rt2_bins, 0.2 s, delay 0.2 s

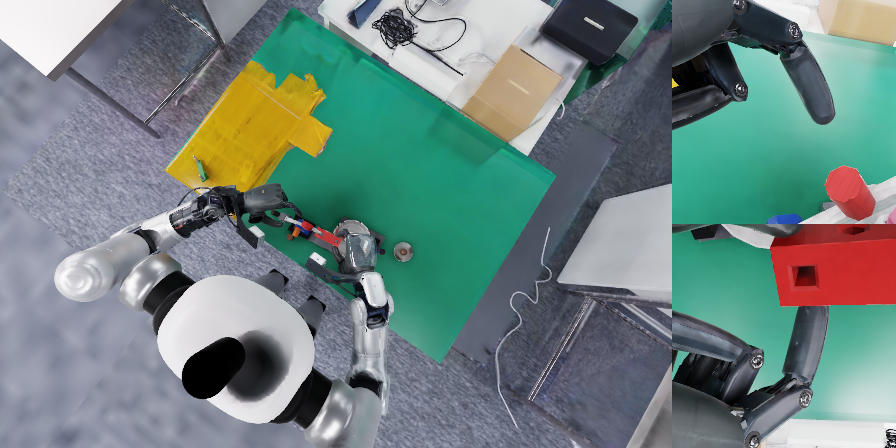R 352 -36 208, 5 50 -87, 91 34 25, 26, tips 74 130 60, 55 129 143, 33 96 74, 11 104 76, -12 113 68. L 320 118 216, 6 -75 -66, -68 45 -57, 67, tips 57 -115 107, 1 -156 154, -10 -96 73, -31 -98 75, -50 -97 68. Camera 291 -68 1117, 11 7 -99, 59 -80 1

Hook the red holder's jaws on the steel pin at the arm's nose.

0 129 128 128 128 128 128 214 128 128 128 128 128 128 128 128 128 128 128 128 128 128 128 128 128 128 128 128 128 66 128 128 128 128 128 128 128 128 128 128 128 128 128 128 128
